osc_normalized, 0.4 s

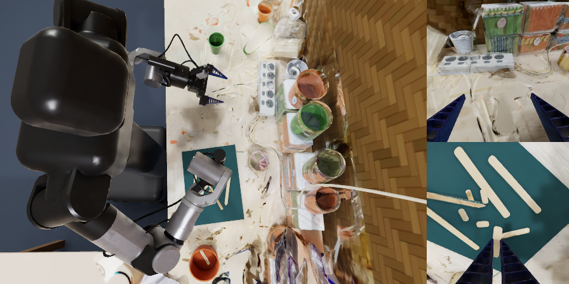R 310 -110 44, 0 0 -100, -70 72 0, 12. L 334 228 84, 95 -12 -30, -12 -99 3, 103. Camera 309 -190 1102, -1 19 -98, 100 4 0

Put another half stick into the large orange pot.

[0.000, 0.001, 0.053, 0.000, 0.000, 0.000, 1.00, 0.000, 0.000, 0.000, 0.000, 0.000, 0.000, -1.00]
